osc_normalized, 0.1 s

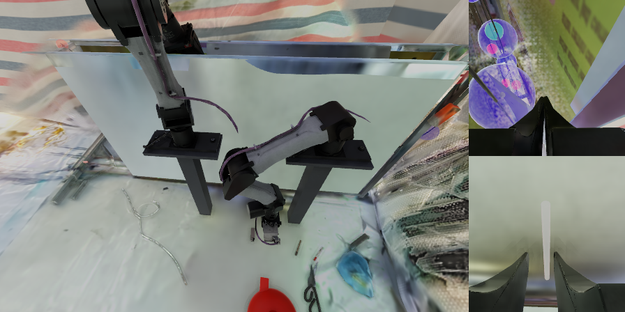R 1 -84 15, 5 0 -100, -8 100 0, 24. L 248 192 628, 36 -26 -90, 93 1 37, 0. Camera -399 -2 892, 64 10 -76, 11 -99 -4

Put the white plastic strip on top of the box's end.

[0.001, 0.003, 0.001, 0.007, 0.006, 0.001, 0.55, 0.000, 0.000, 0.000, 0.000, 0.000, 0.000, 1.00]
